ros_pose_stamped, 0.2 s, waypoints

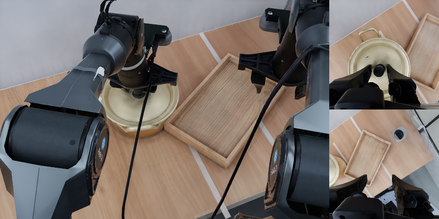R 225 -296 163, 19 -11 -98, -54 -84 -1, 64. L 372 -73 90, 24 -16 -96, -51 -86 1, 41. Camera -123 54 725, 54 -20 -81, -35 -94 0
right_pose: {position: {x: 0.2252, y: -0.2962, z: 0.1630}, orientation: {x: 0.954, y: -0.279, z: 0.105, w: 0.026}}
right_gripper: {position: 0.0638}
left_pose: {position: {x: 0.3722, y: -0.0731, z: 0.0900}, orientation: {x: 0.954, y: -0.262, z: 0.139, w: 0.045}}
left_gripper: {position: 0.0405}

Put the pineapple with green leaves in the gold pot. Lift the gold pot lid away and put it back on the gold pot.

right_pose: {position: {x: 0.2255, y: -0.2970, z: 0.1630}, orientation: {x: 0.953, y: -0.281, z: 0.106, w: 0.028}}
right_gripper: {position: 0.0640}
left_pose: {position: {x: 0.3683, y: -0.0705, z: 0.1137}, orientation: {x: 0.953, y: -0.267, z: 0.136, w: 0.038}}
left_gripper: {position: 0.0418}
